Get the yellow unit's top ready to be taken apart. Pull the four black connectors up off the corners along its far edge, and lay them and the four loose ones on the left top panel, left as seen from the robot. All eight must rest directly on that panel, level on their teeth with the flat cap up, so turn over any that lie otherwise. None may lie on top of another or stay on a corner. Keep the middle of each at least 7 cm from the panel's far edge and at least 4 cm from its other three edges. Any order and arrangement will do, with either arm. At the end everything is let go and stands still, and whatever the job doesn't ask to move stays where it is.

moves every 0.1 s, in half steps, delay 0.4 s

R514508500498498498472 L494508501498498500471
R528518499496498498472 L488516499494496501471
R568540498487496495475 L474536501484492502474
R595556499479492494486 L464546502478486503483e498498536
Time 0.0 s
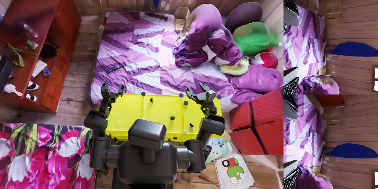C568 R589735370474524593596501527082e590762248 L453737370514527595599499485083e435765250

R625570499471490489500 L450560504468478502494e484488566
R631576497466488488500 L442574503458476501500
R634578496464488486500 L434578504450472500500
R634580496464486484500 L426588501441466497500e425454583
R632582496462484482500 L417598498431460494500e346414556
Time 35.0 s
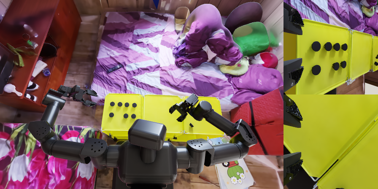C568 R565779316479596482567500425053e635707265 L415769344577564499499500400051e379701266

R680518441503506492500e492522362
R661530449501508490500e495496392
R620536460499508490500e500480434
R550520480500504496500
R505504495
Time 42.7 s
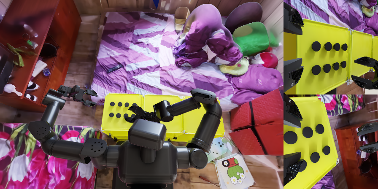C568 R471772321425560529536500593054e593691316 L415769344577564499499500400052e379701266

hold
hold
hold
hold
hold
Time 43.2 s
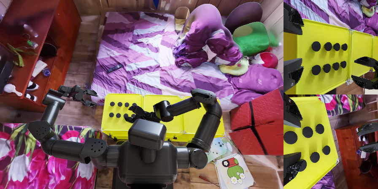C568 R471772321425560529536500593054e593691316 L415769344577564499499500400052e379701266

done
